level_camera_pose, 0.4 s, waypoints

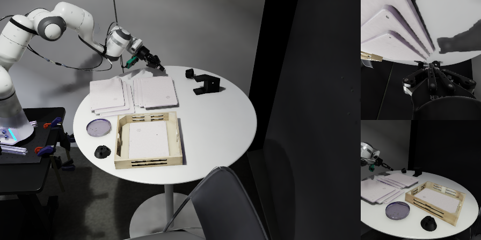R -107 944 1564, 78 54 -32, 29 14 94, 2. Camera 1006, 0 65 76, 100 0 0
R473736641578554468529514594002

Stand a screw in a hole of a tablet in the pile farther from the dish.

R472737641578554467529515594001
